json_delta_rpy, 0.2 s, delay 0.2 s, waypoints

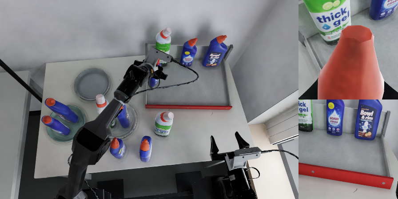R 175 -292 168, 98 5 -21, 6 -100 4, 94. L 494 -49 187, 57 -34 -74, -54 -84 -3, 39. Camera 18 12 974, 39 -3 -92, -8 -100 0

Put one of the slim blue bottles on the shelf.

{"right": {"position": {"x": 0.0, "y": 0.0, "z": 0.1}}, "left": {"position": {"x": -7.6, "y": -38.1, "z": -11.4}, "rotation": {"roll": -2.2, "pitch": 0.0, "yaw": -4.9}, "grip": 0.17}}
